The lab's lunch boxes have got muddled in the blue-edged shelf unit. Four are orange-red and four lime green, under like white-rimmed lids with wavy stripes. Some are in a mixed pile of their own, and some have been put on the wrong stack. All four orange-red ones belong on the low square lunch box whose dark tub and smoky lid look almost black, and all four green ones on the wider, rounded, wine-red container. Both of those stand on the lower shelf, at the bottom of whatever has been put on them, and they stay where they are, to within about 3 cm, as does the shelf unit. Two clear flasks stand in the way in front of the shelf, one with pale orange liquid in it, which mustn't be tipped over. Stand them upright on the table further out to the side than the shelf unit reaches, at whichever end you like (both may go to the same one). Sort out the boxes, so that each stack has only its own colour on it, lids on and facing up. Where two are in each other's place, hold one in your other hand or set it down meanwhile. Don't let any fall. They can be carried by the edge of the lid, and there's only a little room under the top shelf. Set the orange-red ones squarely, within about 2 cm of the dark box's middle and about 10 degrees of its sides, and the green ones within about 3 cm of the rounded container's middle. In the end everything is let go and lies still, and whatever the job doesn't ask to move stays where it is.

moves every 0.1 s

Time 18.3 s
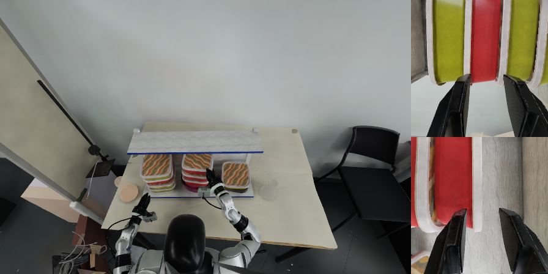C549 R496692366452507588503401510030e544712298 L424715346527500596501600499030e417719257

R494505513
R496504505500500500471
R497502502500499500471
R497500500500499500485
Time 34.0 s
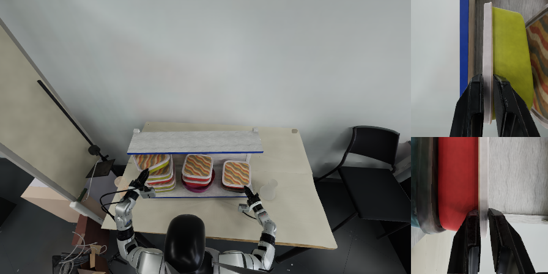C549 R547724360459497591493400493009e552716278 L431677359533500594500600500009e415715287

R499501500 L498502501
R499501499
hold
hold
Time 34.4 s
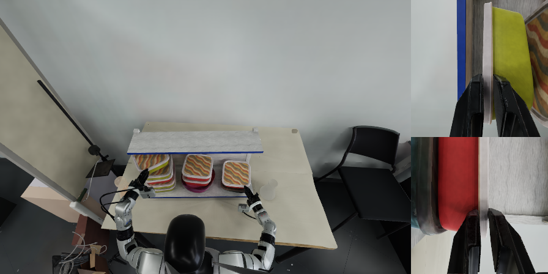C549 R546724360459497591492400494009e552716278 L430678359532501595499600499009e415715287

hold
hold
R500501500500500500522
R501501500500500500522
R501500500500500500516
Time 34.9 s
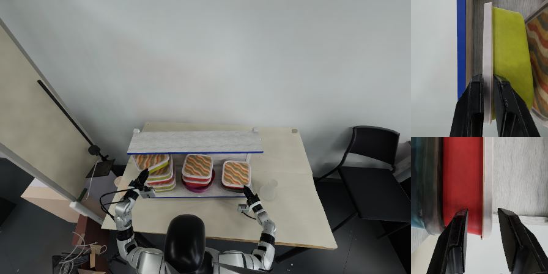C549 R546725360459499591492400495028e552716278 L430677359532501595499600499009e415715287

R501498500
R500497501
R501497501
R500497501
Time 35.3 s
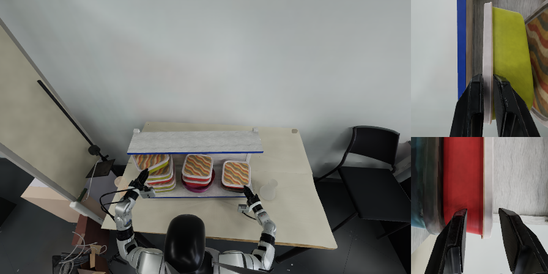C549 R546725360459498591493400495029e552716277 L430677359532501595499600499009e415715287

R507495487
R514493474502501500500
R511491477
R490484487502499503500
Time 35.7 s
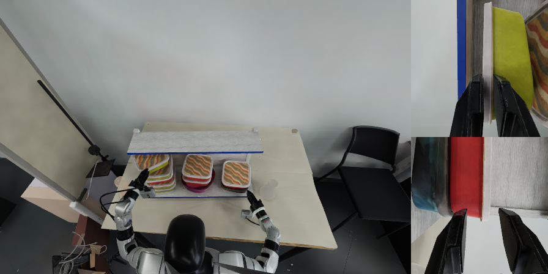C549 R549725353459499591492400496029e553715271 L430677359532501595499600499009e415715287

R473482492499498503500
R466482491497498503500
R464482496497498503500
R463482500496497503500
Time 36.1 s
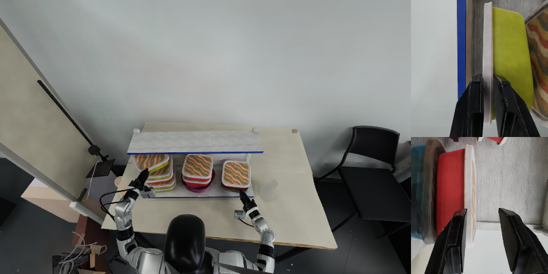C549 R538719351457502590494400499029e550718266 L430677359532501595499600499009e415715287

R460485502496497503500
R469490501496497503500
R469490502497498503500
R467489502496497503500
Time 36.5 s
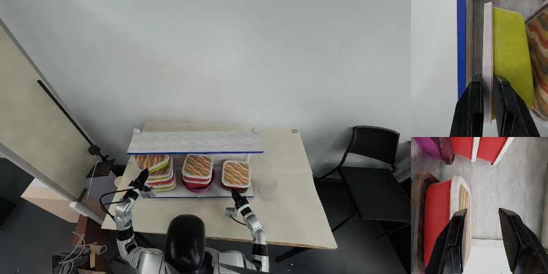C549 R527715352454504589496400502029e547721267 L430677359532501595499600499009e415715287

R460486502496497504500
R470491500496497503500
R470491501496498502500
R468490501496498502500
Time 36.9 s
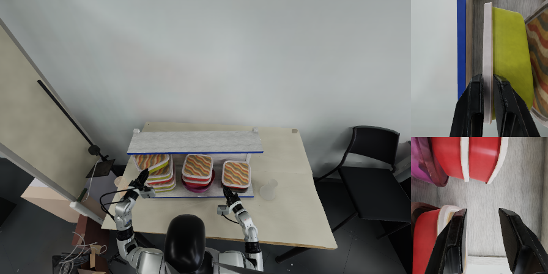C549 R518712353452506588498400505029e544723270 L430677359532501595499600499009e415715287

R466488501497497502500
R471492501497498501500
R481497500497499500500
R484498500
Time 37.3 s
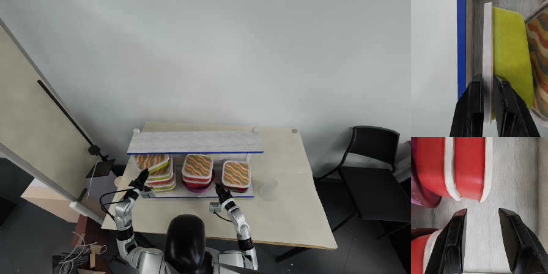C549 R508707354450506586500400508029e540725276 L430677359532501595499600499009e415715287

R486497501498499500500
R485495501
R487497501
R488498500498499500500
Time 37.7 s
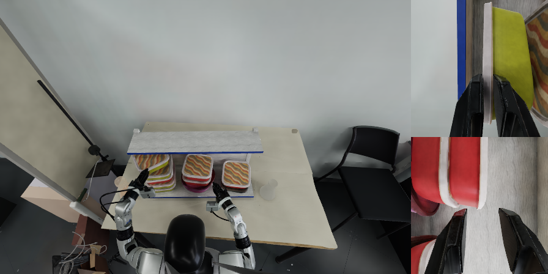C549 R504705354449507586501400508029e538726278 L430677359532501595499600499009e415715287

R489498500
R489498500
R489498500499499501500
R491498500
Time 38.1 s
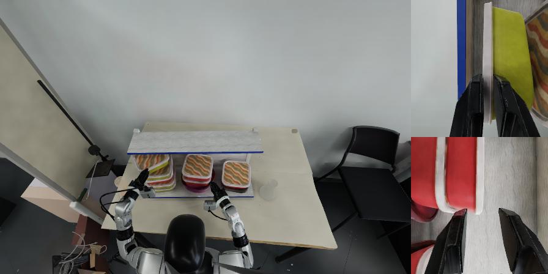C549 R501704355449508586501400510029e537726280 L430677359532501595499600499009e415715287

R494499499
R496501499
R496501499
R496501499
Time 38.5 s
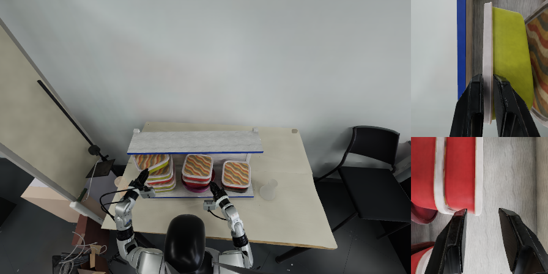C549 R501704355449508585501400510029e536726280 L430677359532501595499600499009e415715287

R496501499
R497501499
hold
hold
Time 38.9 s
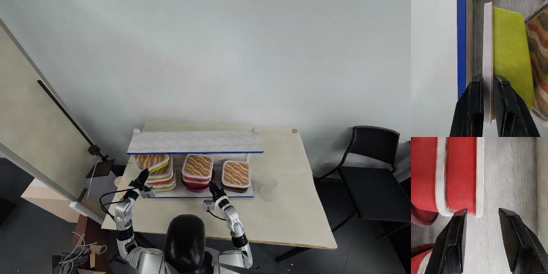C549 R500704355448508585501401510029e536726280 L430677359532501595499600499009e415715287

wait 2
R495502510
R489505520499500500500
R486506526
R487506525
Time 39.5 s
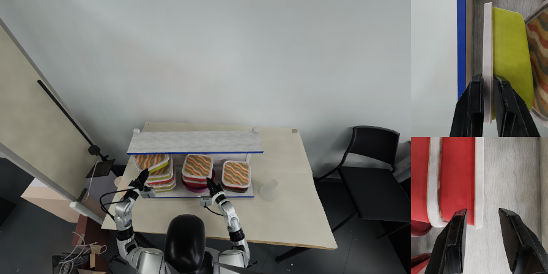C549 R496704361448508585502401510029e533725286 L430677359532501595499600499009e415715287

R491505518
R493504513500500500500
R497502506500500500471
R499501503500500500471
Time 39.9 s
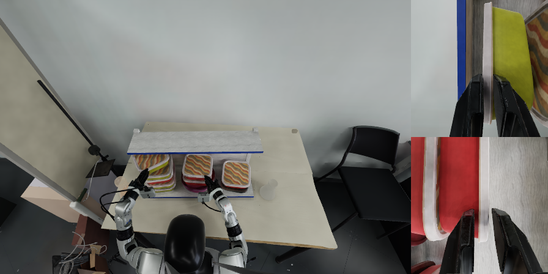C549 R494706365448509585501401511013e532725289 L430677359532501595499600499009e415715287

R499499501501500500485
R499499501501500500492
R500499501501500500492
R500499501500500500492
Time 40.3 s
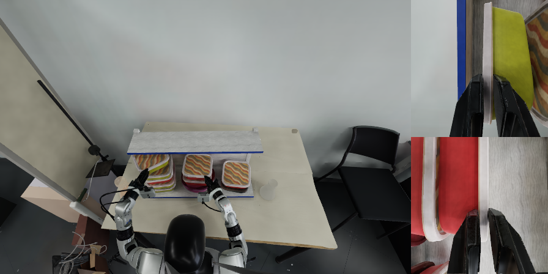C549 R494706365448508585501401511009e532725289 L430677359532501595499600499009e415715287

R500491500
R501483499501499499492
R502476498
R503471497502500499492
